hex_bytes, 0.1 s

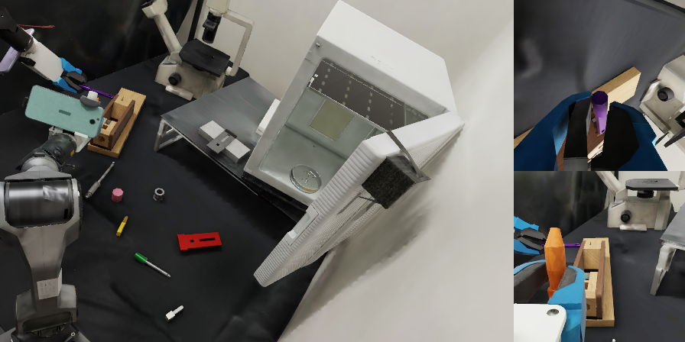R -210 694 779, 8 24 97, 100 1 -9, 21. L -313 788 1017, 53 72 44, 8 -57 82, 14. Camera 867, 26 66 71, 93 -37 0

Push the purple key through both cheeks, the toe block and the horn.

800800800800800800FAF800800800800800800FFF
